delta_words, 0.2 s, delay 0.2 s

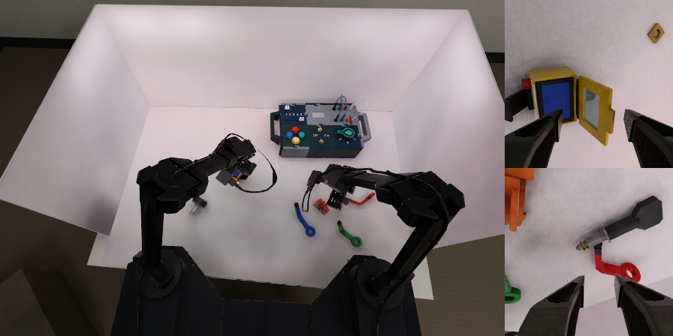R 342 859 282, 53 84 -6, 45 -22 86, 26. L -89 845 410, -34 91 22, -78 -41 47, 56. Camera 922, -1 91 42, 100 1 0

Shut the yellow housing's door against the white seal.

R right 1 down 4 away 2 tipaway 0 close 1 L down 1 near 2 tipaway 0 close 1
